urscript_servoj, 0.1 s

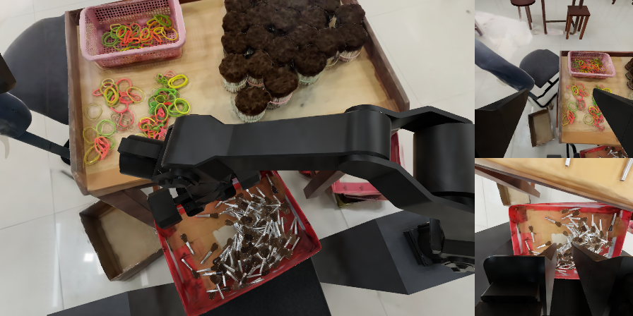R joints 63 126 94 -58 0 51, 189 60 19, 0 1 -100, 20 -98 -1, 20. L joints 0 71 74 -44 -1 -1, 355 312 289, 76 1 -65, 2 -100 1, 85. Camera 51 42 577, 34 -9 -94, -27 -96 0
servoj([1.0928, 2.1927, 1.6428, -1.0128, -0.0079, 0.8936]) # right
rq_move(197) # right
servoj([-0.0020, 1.2327, 1.2984, -0.7697, -0.0129, -0.0154]) # left
rq_move(3) # left

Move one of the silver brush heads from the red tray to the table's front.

servoj([1.1441, 2.2936, 1.6820, -0.9583, -0.0123, 0.9274]) # right
rq_move(196) # right
rq_move(1) # left
